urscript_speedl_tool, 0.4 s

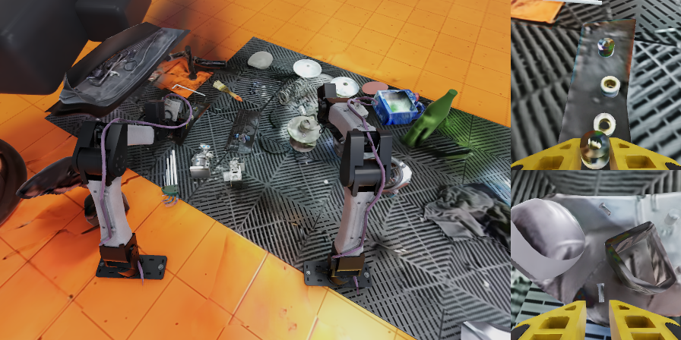R 348 740 648, 61 72 32, 40 6 -91, 14. L -282 801 731, 23 59 77, 96 0 -28, 17. Camera 848, 2 84 54, 100 -2 0

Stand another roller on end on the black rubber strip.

speedl(in_tool([-0.003, 0.000, 0.004, -0.01, -0.01, -0.01]), a=5) # right
rq_move(217) # right
speedl(in_tool([0.000, 0.000, 0.001, 0.01, 0.00, 0.00]), a=5) # left
rq_move(225) # left
